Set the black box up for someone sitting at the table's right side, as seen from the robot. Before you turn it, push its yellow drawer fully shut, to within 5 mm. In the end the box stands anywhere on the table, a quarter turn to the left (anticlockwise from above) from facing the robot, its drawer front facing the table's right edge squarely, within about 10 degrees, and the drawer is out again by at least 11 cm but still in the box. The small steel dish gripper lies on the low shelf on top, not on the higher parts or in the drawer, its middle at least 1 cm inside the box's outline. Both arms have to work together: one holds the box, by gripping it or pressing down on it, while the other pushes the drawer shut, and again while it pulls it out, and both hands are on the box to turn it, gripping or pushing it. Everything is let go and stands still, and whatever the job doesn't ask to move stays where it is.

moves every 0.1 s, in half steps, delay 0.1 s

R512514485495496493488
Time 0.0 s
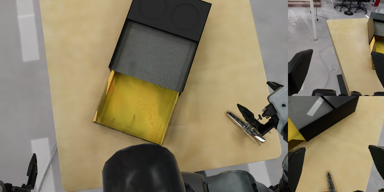C581 R566696280455560567584501555081e579691219 L432698248511527596599496490082e462706190

R523530472491492489488
R548558444482482478493
R564578426477474472500e490458417
R575590413473468467500e494448423
R571588413475462469500
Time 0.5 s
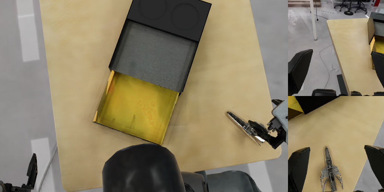C581 R575707269459574553578499563070e577687209 L432698248511527596599496490082e462706190

R555570433482468478500
R546554446486476482500
R525528468491486491500e507474491
R512512483496494496500e507476491
R503500494
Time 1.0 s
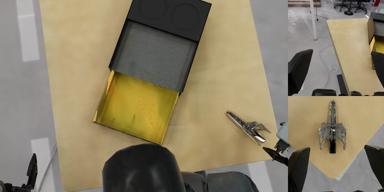C581 R586720257462586535565498576070e577681203 L432698248511527596599496490082e462706190

R498496502
R500494500
R500494500
R500496500
R502496502
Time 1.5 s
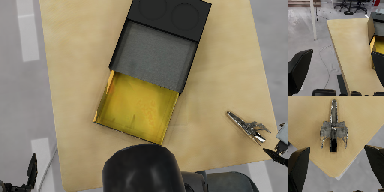C581 R586720257461585535565498576070e578680202 L432698248511527596599496490082e462706190

hold
hold
hold
hold
R492512503
R483524506500504500500
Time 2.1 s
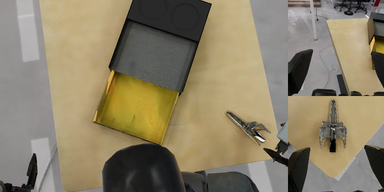C581 R586720257462585536565497576070e578680202 L432698248511527596599496490082e462706190

R471546513
R464562517498506498500e500504502
R466564517e505502507
R469558513
R475544514
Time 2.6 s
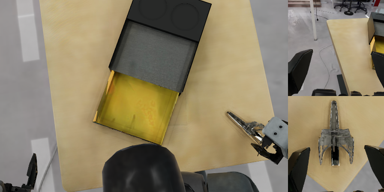C581 R580729261463585538567496574070e577681203 L432698248511527596599496490082e462706190

R485534509
R492522501
R496512500
R498506500
R498504500
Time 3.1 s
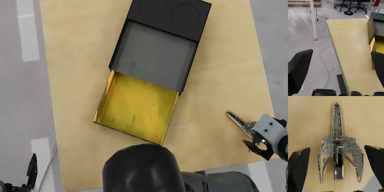C581 R577734262463585537567497574070e577683204 L432698248511527596599496490082e462706190

R498504500
R498504500
hold
hold
hold
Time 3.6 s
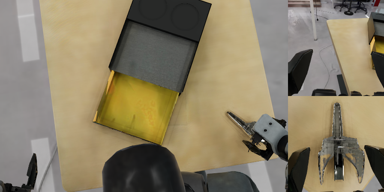C581 R577734262463585537567497574070e577683204 L432698248511527596599496490082e462706190

hold
R500500500500500500463
R500500500500500500463
R500500500500500500476
R500500500500500500489
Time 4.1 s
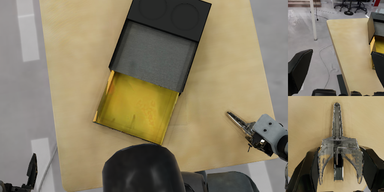C581 R577734262463585537567497574044e577683204 L432698248511527596599496490082e462706190

R500500500500500500489
R500500500500500500489
R500488500
R500474500
R495448506502494500490
R487426513504490502490
R458422538510468501490
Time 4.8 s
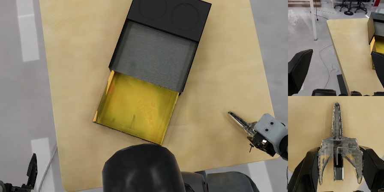C581 R577729262464586536566496575044e578682205 L432698248511527596599496490082e462706190

R434428556514448501490e541472554
R412438572522432502490e544476581
R404448573524428504490
R398452576527428509490
R402456575525430509490
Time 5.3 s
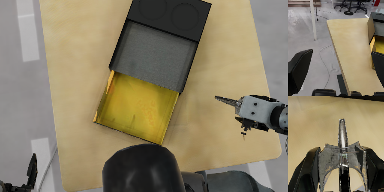C581 R561715278450581529527483595043e585677220 L432698248511527596599496490082e462706190

R402466575519440508490
R402474575513450507490e490478624
R402488573499466506490e474480624
R402494575493476505490
R402506573484484502490
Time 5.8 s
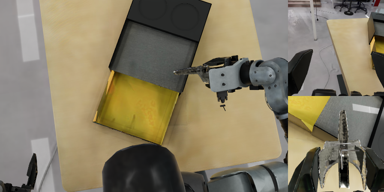C581 R537706299436574517488468594043e582675247 L432698248511527596599496490082e462706190

R408512573482488496490
R417520566474498481490
R416518556468502475490
R443522532467512467490
R463524512467516465490e427458545
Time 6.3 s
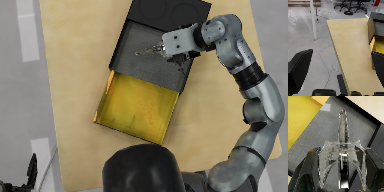C581 R513707312438579499479485597043e563676271 L432698248511527596599496490082e462706190

R491512505482514476490e466466523
R494498503493506491490
R496492504
R493484507
R491482507
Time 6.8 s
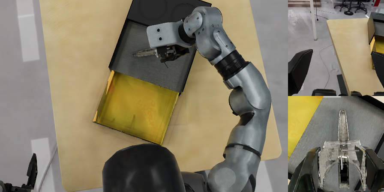C581 R512711313451587493484499599043e555672275 L432698248511527596599496490082e462706190

R489480507
R491484505
R496490504
R498494502
R498496502
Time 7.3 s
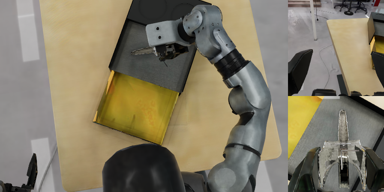C581 R511710313449586494484498599043e555672276 L432698248511527596599496490082e462706190

hold
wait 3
R500508500
R498516500
R498530500
R498540500
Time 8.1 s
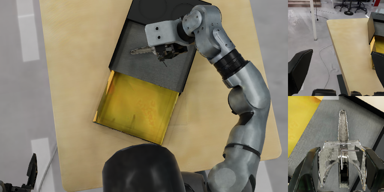C581 R510710313448586494484497599043e554672276 L432698248511527596599496490082e462706190

R500540500
R504534500e500500500
R506526501e502494500
R505522494
R500512496
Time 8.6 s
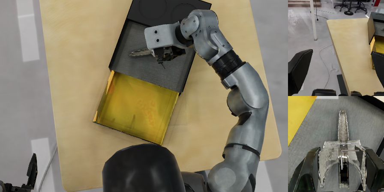C581 R510716314449586495484496599043e554673275 L432698248511527596599496490082e462706190

R502506498
R504506498
R502504498
R502504498
R502504498
hold
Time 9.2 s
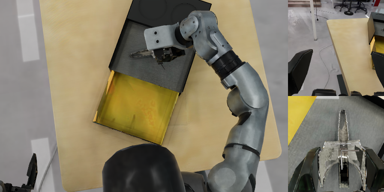C581 R510717314449586494484497599043e554673275 L432698248511527596599496490082e462706190

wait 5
R502502500500498498527 L500500500500500500460
R502502500500498498527 L500500500500500500460
R500500500500500500519 L500500500500500500460
L500500500500500500472
L500500500500500500484
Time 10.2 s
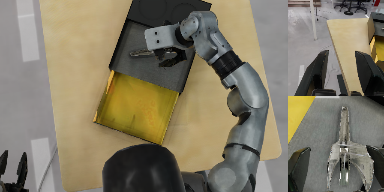C581 R510718313449586494483497599069e554673275 L432698248511527596599496490031e461706190

L500500500500500500495
hold
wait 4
R500486500 L508506501491508507500
R500472500 L516510504482514514500
R510448501504498498500 L530522505469532527500
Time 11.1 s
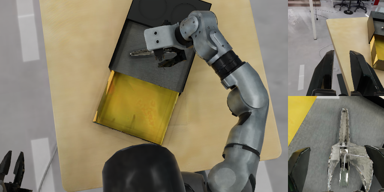C581 R510716313449586494483497599069e555673275 L433699248512530595599497488021e460705189

R516430500506496497500 L541528508460544534500e458448456
R545454496521478486500 L549536509456556534500e448436459
R567488495536464477500 L557536512461562530500
R583518496552446461500 L565536514470570523500
R575530497561434452500e551472473 L567544511470572519500
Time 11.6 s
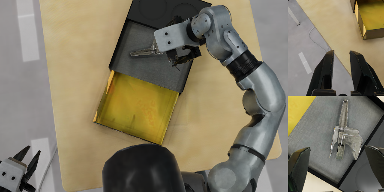C581 R520708314458591502470485594069e561667274 L442706248534560572586512450021e450695183

R557530498560426444500e532472481 L575554510473574511500e442454520
R553530495554426439500 L585560512475574508500e438454534
R544526498547426434500 L603570516482568498500
R546520503543428430500 L617574520489562491500
R536514504532444441500 L597566516493542491500
